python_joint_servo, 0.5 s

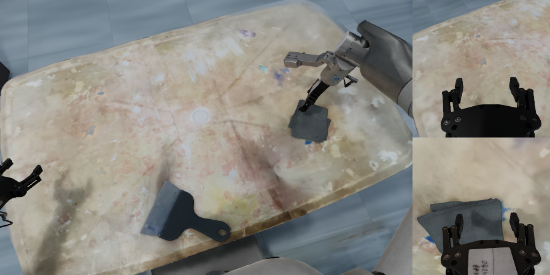R joints 93 59 -119 -62 47 39 52, 474 -461 52, 11 9 -99, 65 -76 0, 69. L joints 21 49 -29 -111 -39 34 -41, 446 349 209, 79 -46 -41, -50 -86 0, 69. Camera 127 3 820, 38 -13 -91, -32 -95 0
right.servo_j([1.621, 1.027, -2.070, -1.085, 0.815, 0.684, 0.902])
right.gripper.move(0.069)
left.servo_j([0.361, 0.854, -0.505, -1.937, -0.678, 0.599, -0.707])
left.gripper.move(0.069)

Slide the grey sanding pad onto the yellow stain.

right.servo_j([1.681, 0.948, -2.207, -0.990, 0.569, 0.390, 1.112])
right.gripper.move(0.070)
